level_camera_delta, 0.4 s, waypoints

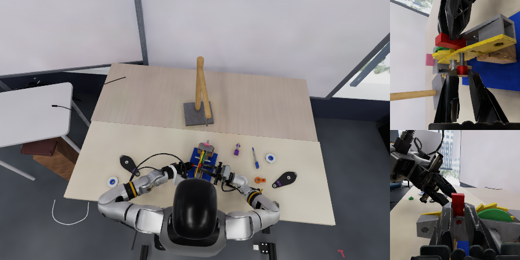R 54 926 335, -93 -16 32, 34 -9 94, 13. L 4 940 346, 80 39 45, -15 86 -48, 12. Camera 1041, 2 87 49, 100 -2 0

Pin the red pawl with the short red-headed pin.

R499500500500500500515 L501500500500500500488
